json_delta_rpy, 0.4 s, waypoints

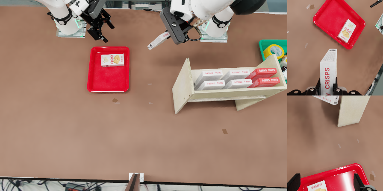R 310 -150 330, 21 56 -80, 96 -26 7, 89. L 383 121 437, -24 -34 -91, -75 -53 40, 22. Camera 866 21 1045, -32 0 -95, -2 100 1

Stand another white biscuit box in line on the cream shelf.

{"right": {"position": {"x": -13.2, "y": -24.6, "z": -88.1}, "rotation": {"roll": -17.4, "pitch": 5.2, "yaw": 7.0}}, "left": {"position": {"x": 2.4, "y": 168.4, "z": -7.3}, "rotation": {"roll": 13.8, "pitch": -12.5, "yaw": -23.4}, "grip": 0.24}}
